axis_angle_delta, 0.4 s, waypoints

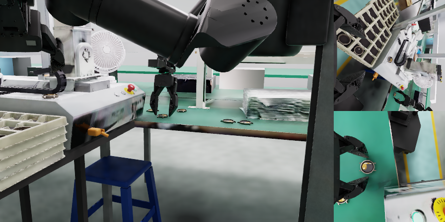R 450 -70 11, -5 20 -98, 97 26 0, 59. L 280 549 227, 71 -40 -58, -50 -86 -2, 92. Camera -342 827 277, 64 -74 -21, -76 -65 0

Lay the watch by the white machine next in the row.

right position: -0.1 0.1 0.0; rotation: 0.68 0.62 0.39 0.1; gripper: 3.2
